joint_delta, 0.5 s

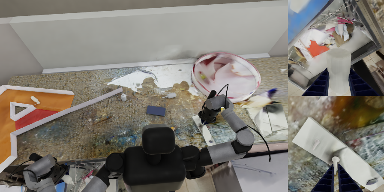R joints -65 -109 53 -104 -111 88 -38, 287 -423 58, 1 0 -100, -57 -82 0, 9. L joints 85 55 85 -111 108 95 66, 1 546 71, 0 0 -100, 81 -58 0, 35. Camera -183 46 1166, 57 -3 -82, -8 -100 -2

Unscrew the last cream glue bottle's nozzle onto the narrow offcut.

R500500500500500500500491 L540500490502515462517529
